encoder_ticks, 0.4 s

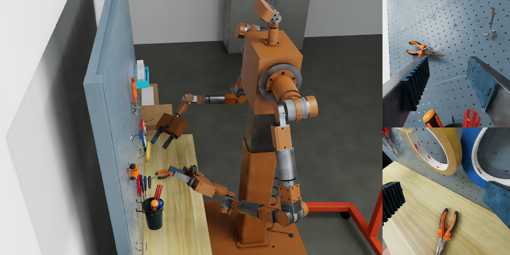R joints 101 -80 -98 -87 51 53 -35, 479 -143 193, 59 60 -54, 60 -78 -20, 88. L joints -83 -67 144 -89 126 84 -109, 429 317 391, 81 11 58, 29 -92 -24, 42. Camera 491 1561 1452, -8 -82 -56, -99 10 0
3202,1138,927,1058,2625,2655,1655,88,1109,1291,3691,1041,3483,3001,805,42

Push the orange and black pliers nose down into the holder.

3236,1110,903,1105,2551,2705,1724,88,1109,1291,3691,1041,3483,3001,805,42
